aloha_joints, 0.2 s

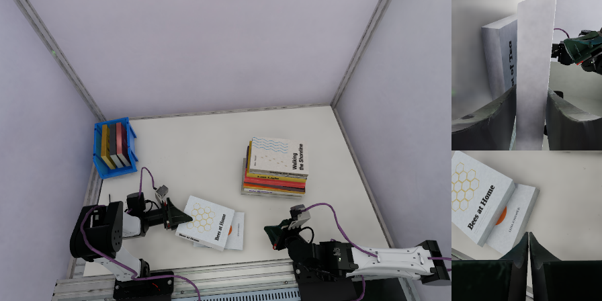R joints 81 22 11 -20 47 57, 132 -128 108, 81 47 -35, 25 -82 -51, 0. L joints 3 99 16 31 75 -35, 202 151 59, 23 -95 -20, -4 -22 98, 25. Camera -101 14 976, 54 -2 -84, -7 -100 -2
[0.060, 1.723, 0.285, 0.547, 1.306, -0.604, 0.28, 1.410, 0.377, 0.185, -0.350, 0.813, 0.999, 0.00]

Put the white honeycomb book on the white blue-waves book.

[0.083, 1.753, 0.284, 0.643, 1.344, -0.654, 0.00, 1.421, 0.405, 0.178, -0.375, 0.807, 0.992, 0.00]
